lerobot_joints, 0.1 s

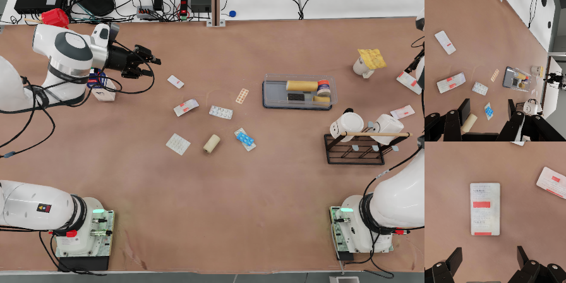R joints -5 45 -29 -87 25 126 93, 628 -854 93, -1 -1 -100, -72 69 0, 84. L joints -10 -8 -11 -140 -74 139 21, 485 236 289, 20 -74 -64, 18 -61 77, 62. Camera -85 18 1038, 36 1 -93, 0 -100 -2
{"right_j1.pos": -4.6, "right_j2.pos": 45.3, "right_j3.pos": -29.0, "right_j4.pos": -87.3, "right_j5.pos": 24.9, "right_j6.pos": 126.3, "right_j7.pos": 93.4, "right_grip.pos": 95, "left_j1.pos": -9.8, "left_j2.pos": -8.2, "left_j3.pos": -11.2, "left_j4.pos": -140.0, "left_j5.pos": -74.1, "left_j6.pos": 138.6, "left_j7.pos": 20.6, "left_grip.pos": 71}

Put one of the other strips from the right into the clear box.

{"right_j1.pos": -6.2, "right_j2.pos": 47.6, "right_j3.pos": -28.0, "right_j4.pos": -84.9, "right_j5.pos": 26.3, "right_j6.pos": 126.3, "right_j7.pos": 93.1, "right_grip.pos": 95, "left_j1.pos": -9.8, "left_j2.pos": -8.2, "left_j3.pos": -11.2, "left_j4.pos": -140.0, "left_j5.pos": -74.1, "left_j6.pos": 138.6, "left_j7.pos": 20.6, "left_grip.pos": 70}
